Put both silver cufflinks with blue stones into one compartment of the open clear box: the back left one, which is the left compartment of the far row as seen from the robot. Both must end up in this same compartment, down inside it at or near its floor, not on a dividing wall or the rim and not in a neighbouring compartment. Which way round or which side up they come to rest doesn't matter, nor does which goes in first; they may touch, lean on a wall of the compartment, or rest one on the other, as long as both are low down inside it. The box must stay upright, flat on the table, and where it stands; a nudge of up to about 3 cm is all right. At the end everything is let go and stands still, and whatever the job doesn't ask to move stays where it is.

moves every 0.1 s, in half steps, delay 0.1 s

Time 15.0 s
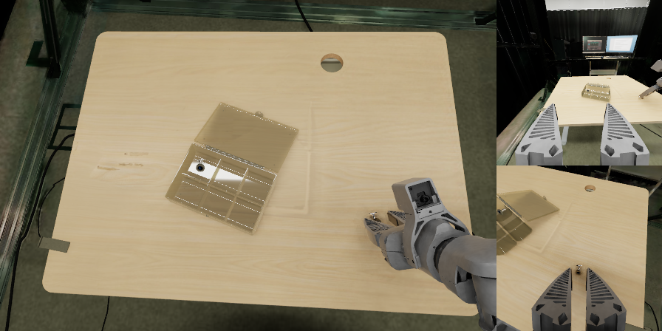C568 R545686295487591540595500531036e604603200 L441646242506535593600501493119e429593080

R494512504e500496504
R496512504e500494504
R499498512
R500496510
R498498506
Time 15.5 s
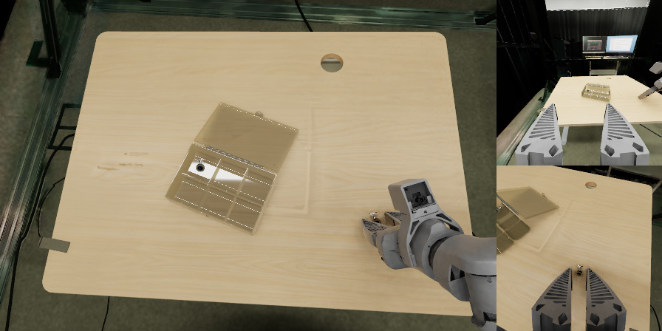C568 R544689295487591539595501531036e604603201 L441646242506535593600501493119e429593080

R498498504
R498498504
R498498504
R498498502
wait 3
R500500500500500500474
R500500500500500500474
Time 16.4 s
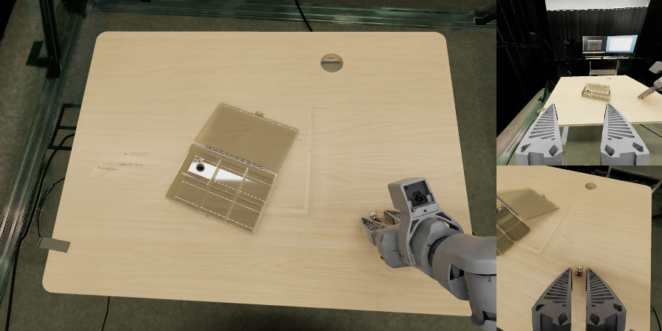C568 R544689296487591540595501531028e604603201 L441646242506535593600501493119e429593080

R500500500500500500490
R500500500500500500495
R500500500500500500495
R500500500500500500495
R484484505502498500505
R470468507
R442448511502498502500
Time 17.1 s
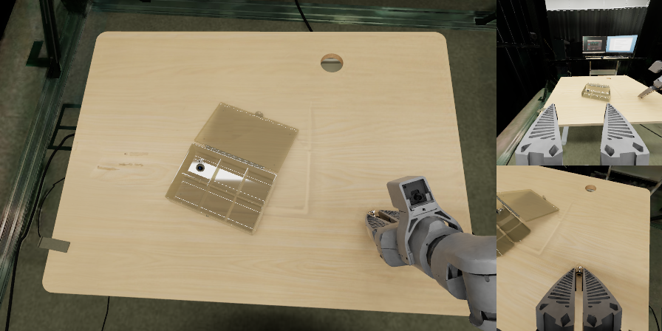C568 R543687297487591540595500531015e603603202 L441646242506535593600501493119e429593080

R427436515504496504500
R413436518504494504500
R407442520504494504500
R399452523508492506500
R395464523510490506500e461488532
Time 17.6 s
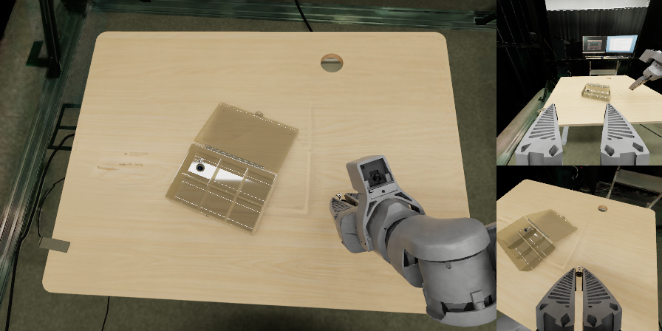C568 R524673301484588544594500535015e595601210 L441646242506535593600501493119e429593080

R397480523512490505500e459492530
R395478533514490505500
R393490527512490505500
R389496523512490507500
R391500521510490508500
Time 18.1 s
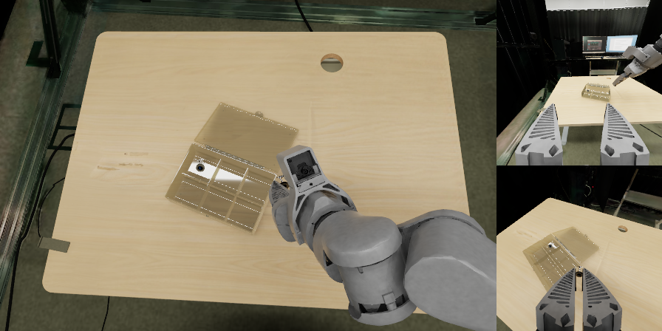C568 R498669308476582552590500543015e583601217 L441646242506535593600501493119e429593080

R391506517510490506500
R393510519508492504500
R395514517504494504500
R415514516
R431510513
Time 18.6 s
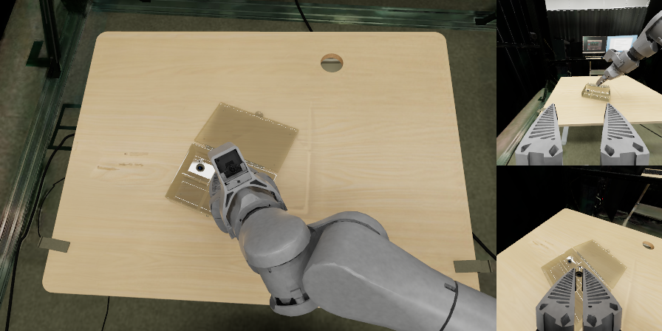C568 R473671314470577556588499548015e567603220 L441646242506535593600501493119e429593080

R462504506
R484500501
hold
hold
hold
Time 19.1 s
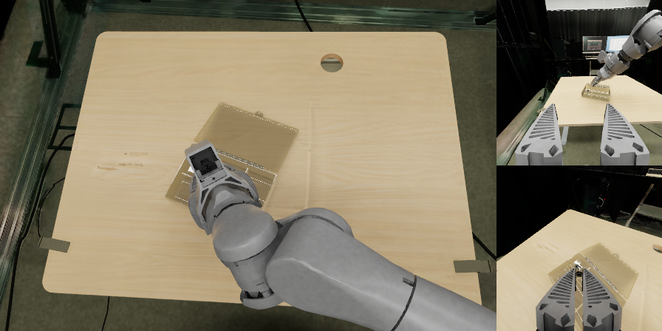C568 R467672315469577556587500549015e559603221 L441646242506535593600501493119e429593080

hold
R495514512
R489528525
R487532525
R487528521
R491522514
R492518510
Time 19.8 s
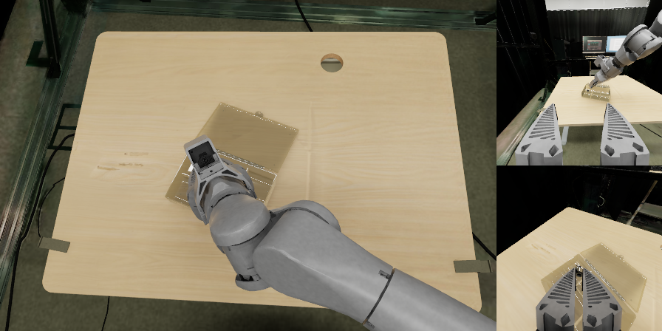C568 R464679320469577556587500549015e553603221 L441646242506535593600501493119e429593080

R494516506
R496514504
R498510502
R498510500
R498514500
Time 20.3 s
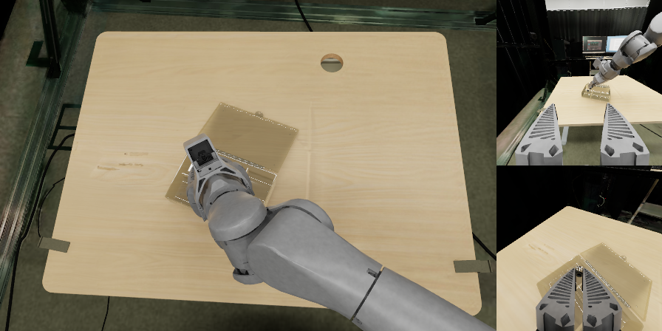C568 R464681322469577556587500549015e550603220 L441646242506535593600501493119e429593080

R498516500
R498516498
R498514498
R498510498500500500514
R498506498500500500506
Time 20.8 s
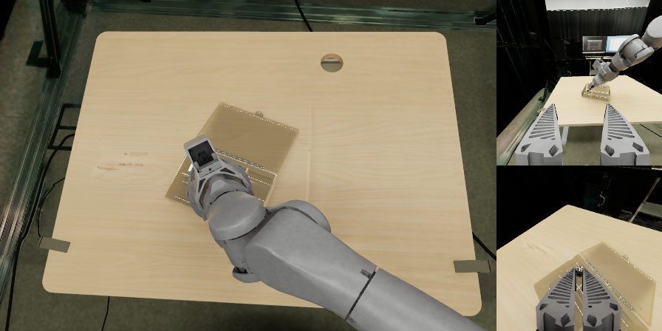C568 R463684323469577556587499549017e549604220 L441646242506535593600501493119e429593080

R500506496
R500506496
R500504496
R502504496
R502504498
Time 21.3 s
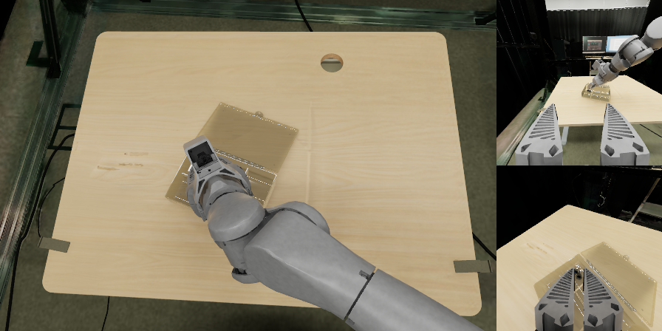C568 R463684323469577556587499549021e549604220 L441646242506535593600501493119e429593080

hold
hold
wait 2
R504482494
R506462490
R511448473
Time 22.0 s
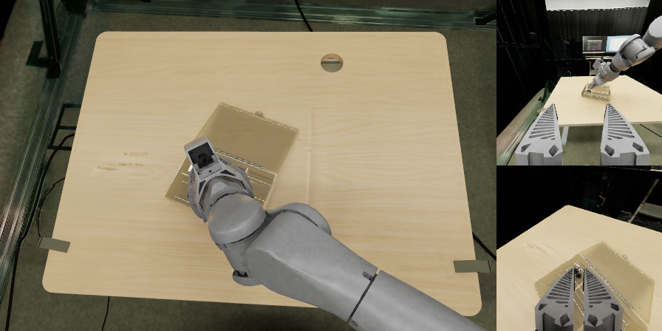C568 R464682322470577557587499548021e551604220 L441646242506535593600501493119e429593080

R518440463
R524432457500500500523
R526424455500500500522
R520436463498498500529
R515448473498498500519
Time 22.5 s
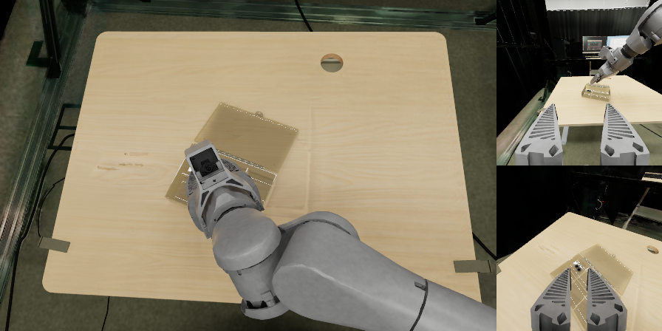C568 R468666313470577557588499548045e562603221 L441646242506535593600501493119e429593080

R507468488500498500510e510500500
R502488496e502504498
R502504494
hold
hold
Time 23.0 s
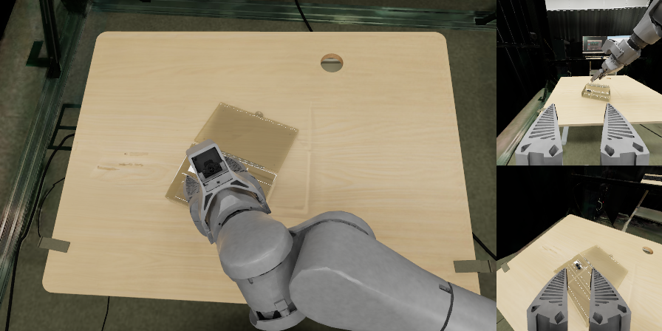C568 R470661310469577556587500549059e565602221 L441646242506535593600501493119e429593080

hold
hold
hold
hold
hold
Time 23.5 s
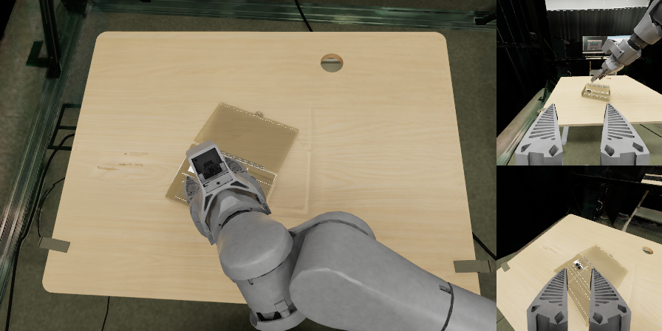C568 R470661310469577556587499549059e565602221 L441646242506535593600501493119e429593080

hold
hold
hold
hold
hold
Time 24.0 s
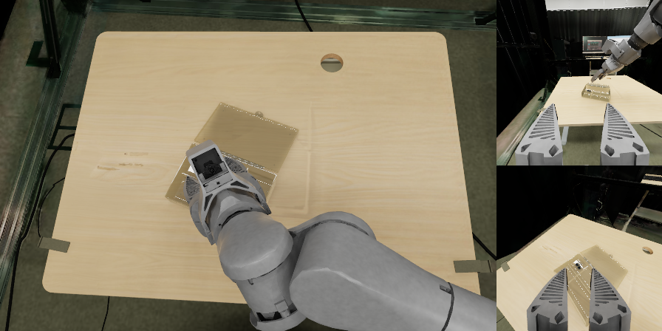C568 R470661310469577556587499549059e565602221 L441646242506535593600501493119e429593080

hold
hold
hold
hold
hold
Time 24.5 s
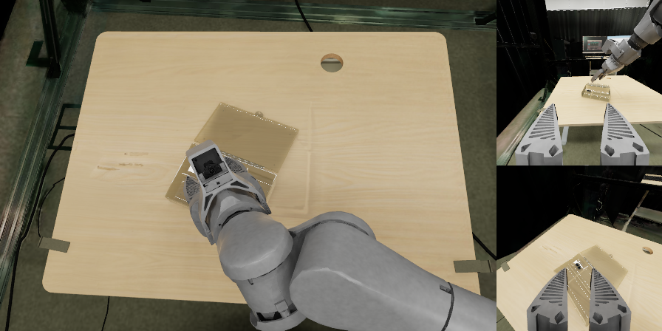C568 R470661310469577556587499549059e565602221 L441646242506535593600501493119e429593080

done
